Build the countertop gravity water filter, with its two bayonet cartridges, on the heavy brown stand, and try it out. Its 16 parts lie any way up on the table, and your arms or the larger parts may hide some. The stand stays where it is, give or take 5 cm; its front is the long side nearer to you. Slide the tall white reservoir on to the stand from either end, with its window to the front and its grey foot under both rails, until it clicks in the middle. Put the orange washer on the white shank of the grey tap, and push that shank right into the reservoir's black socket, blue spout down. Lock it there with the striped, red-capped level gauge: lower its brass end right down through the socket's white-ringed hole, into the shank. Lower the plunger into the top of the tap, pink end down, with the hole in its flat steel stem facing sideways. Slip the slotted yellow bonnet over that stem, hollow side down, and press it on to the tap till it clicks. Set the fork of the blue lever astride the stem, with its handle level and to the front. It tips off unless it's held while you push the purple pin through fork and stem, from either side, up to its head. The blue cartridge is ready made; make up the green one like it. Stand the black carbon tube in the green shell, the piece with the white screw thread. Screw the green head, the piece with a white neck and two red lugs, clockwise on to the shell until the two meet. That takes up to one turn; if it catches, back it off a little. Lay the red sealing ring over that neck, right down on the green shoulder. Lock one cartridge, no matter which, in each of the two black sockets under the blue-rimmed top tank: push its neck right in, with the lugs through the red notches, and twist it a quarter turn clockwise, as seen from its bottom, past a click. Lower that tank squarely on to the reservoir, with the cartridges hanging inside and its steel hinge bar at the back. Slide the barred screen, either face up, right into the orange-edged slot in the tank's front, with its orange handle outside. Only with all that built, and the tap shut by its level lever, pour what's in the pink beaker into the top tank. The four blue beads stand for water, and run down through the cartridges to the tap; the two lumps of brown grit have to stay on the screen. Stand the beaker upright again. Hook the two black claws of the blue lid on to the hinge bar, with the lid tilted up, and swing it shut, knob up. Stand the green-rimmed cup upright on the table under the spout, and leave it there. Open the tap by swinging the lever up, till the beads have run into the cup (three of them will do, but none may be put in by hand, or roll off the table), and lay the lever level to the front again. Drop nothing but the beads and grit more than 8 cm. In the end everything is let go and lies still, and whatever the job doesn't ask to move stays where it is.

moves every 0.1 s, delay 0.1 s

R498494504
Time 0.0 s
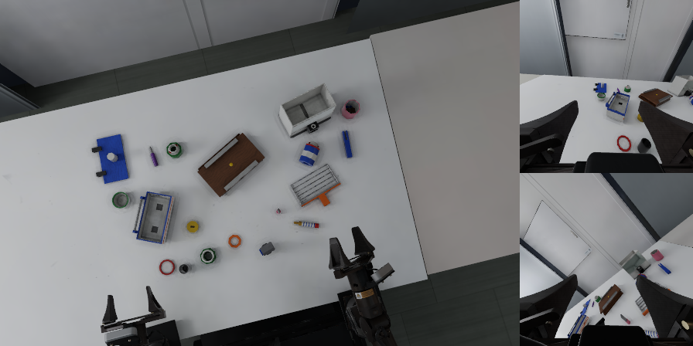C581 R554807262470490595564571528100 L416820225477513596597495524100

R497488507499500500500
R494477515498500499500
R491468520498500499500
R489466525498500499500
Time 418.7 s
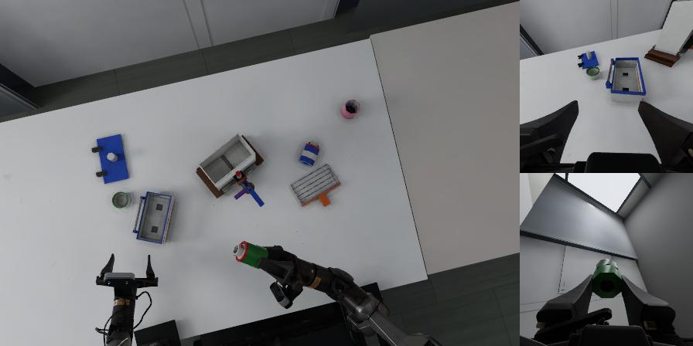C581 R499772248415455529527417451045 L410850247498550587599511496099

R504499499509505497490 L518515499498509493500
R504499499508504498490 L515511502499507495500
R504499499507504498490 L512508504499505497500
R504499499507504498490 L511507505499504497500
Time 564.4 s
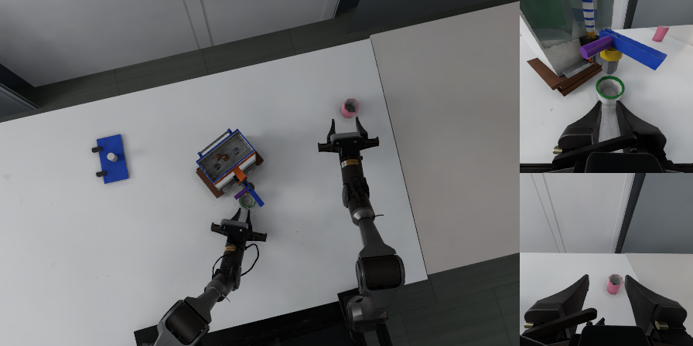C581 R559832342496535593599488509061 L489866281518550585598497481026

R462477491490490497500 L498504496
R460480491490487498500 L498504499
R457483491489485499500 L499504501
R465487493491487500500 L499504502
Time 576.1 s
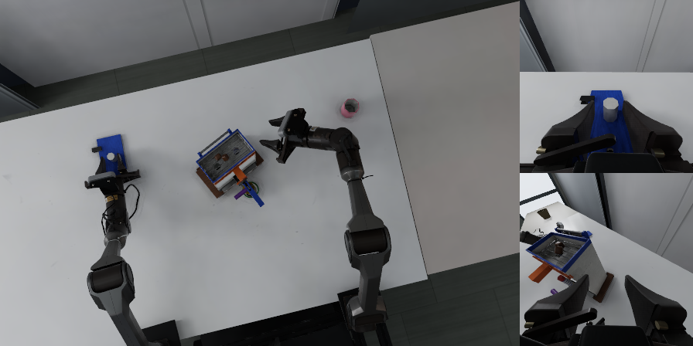C581 R505826331417552522538522590061 L386862322478526594597500522048

L501503501
L501503501
L501503500
L501503500
L501503500
L501503500
L501503500
L500503500
L500502500
hold
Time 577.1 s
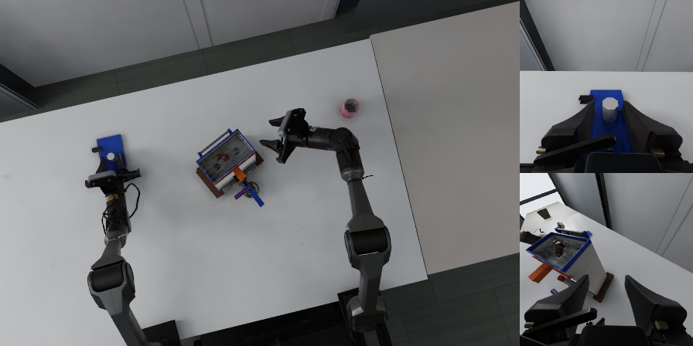C581 R505826331417552522538522590061 L386863323478526594597500523048

hold
hold
L500500501500500500460
L500500501500500500460
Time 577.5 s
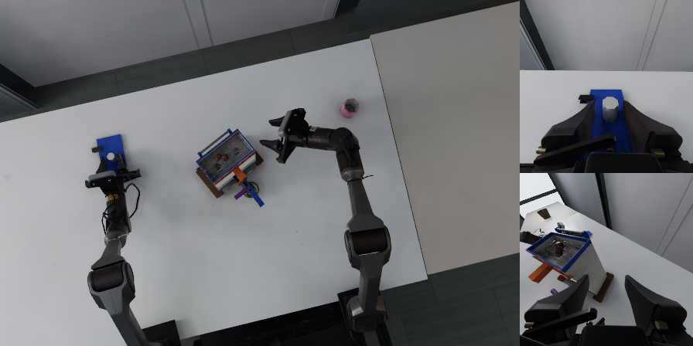C581 R505826331417552522538522590061 L386863323478527594597500523040

L500500500500500500468
L500500500500500500479
L500500500500500500479
L500500500500500500479
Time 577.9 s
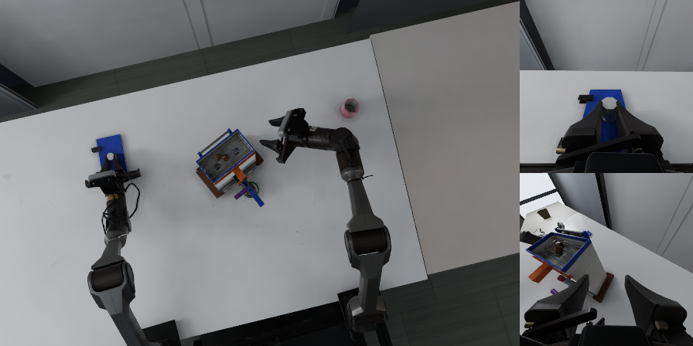C581 R505826331417552522538522590061 L386863323478527594597500523022

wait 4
L500494500
L500488500
L500469500
L501451500501499501490
L505435499504498502490
L508428498506498502490
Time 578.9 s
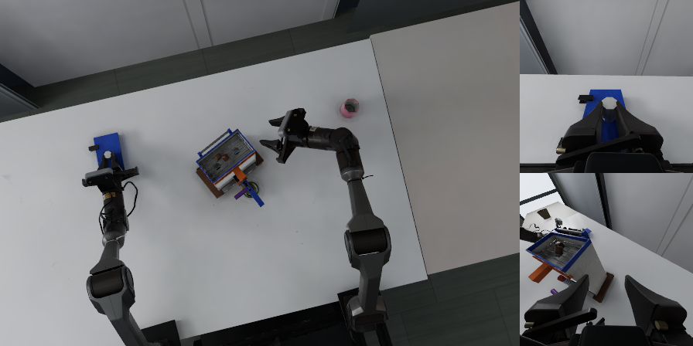C581 R505826331417552522538522590061 L386854323477527593597499524022

L515430496504498501490
L520433494503499500490
L528437493501500499490
L533440492501501497490
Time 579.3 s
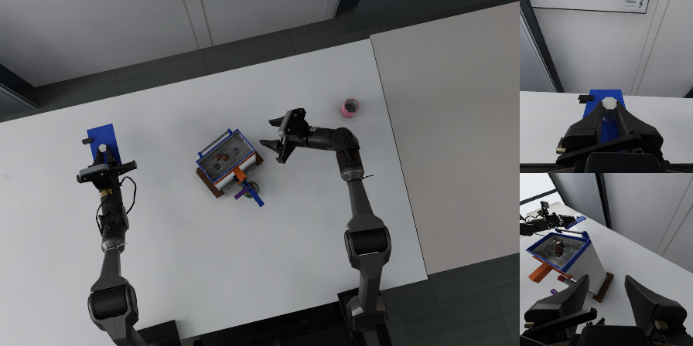C581 R505826331417552522538522590061 L391832323475523594597497526022

L539444491500503496490
L543445490499505494490
L547448490498507493490
L551448490498509491490
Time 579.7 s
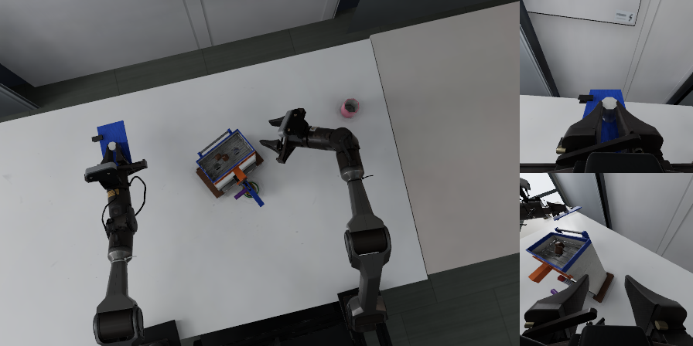C581 R505826331417552522538522590061 L404815321480526594597491523022

L548456491498510492490
L544464492498510493490
L540469492498510492490
L526478494499507495490
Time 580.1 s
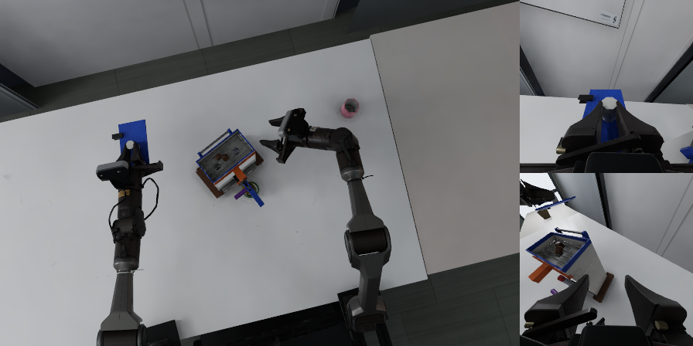C581 R505826331417552522538522590061 L420803319493531595597481514022

L527478494500508495490
L531476493500510494490
L535475493499513493490
L541473492499515493490
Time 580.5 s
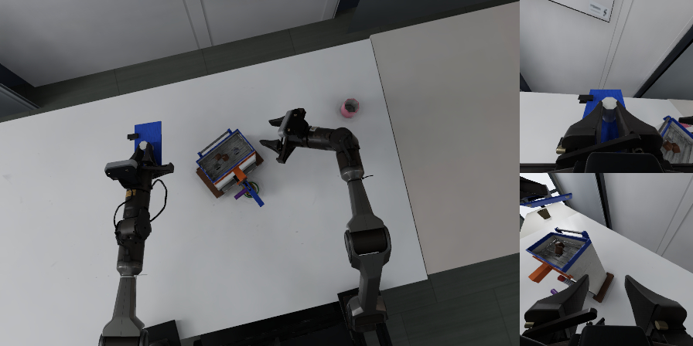C581 R505826331417552522538522590061 L430799318503535594596474507022

L543474492499516492490
L537479492499514494490
L538481492499515494490
L540482492499516493490
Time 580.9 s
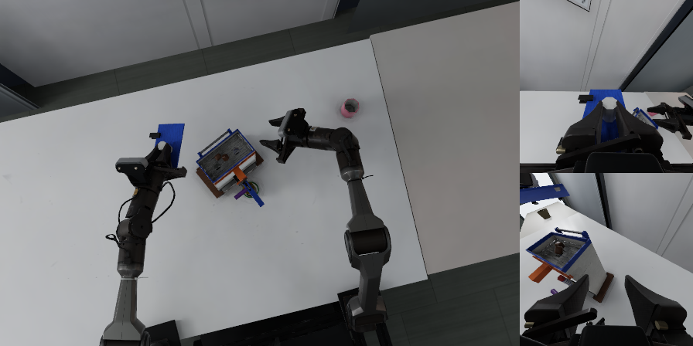C581 R505826331417552522538522590061 L443794316522537590593464493022

L532485493499513495490
L535489494499515495490
L539493494498517494490
L529495496498514495490
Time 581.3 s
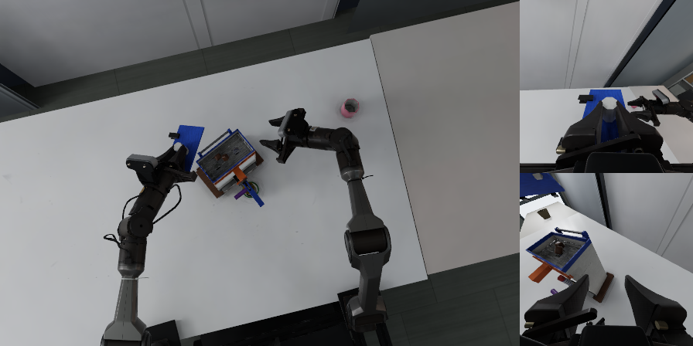C581 R505826331417552522538522590061 L454789314538536585587456480022

L531496495498515494490
L534496495498517493490
L538498495499520492490
L540500495499522491490
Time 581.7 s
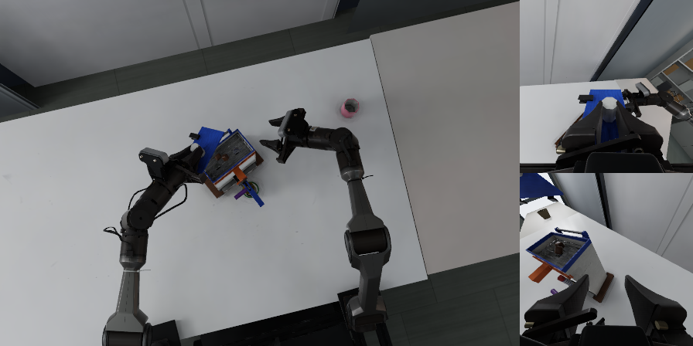C581 R505826331417552522538522590061 L465789313555535576578447467022

L537503496499522490490
L534505496499521489490
L522503497500515493490
L515505499500513493490
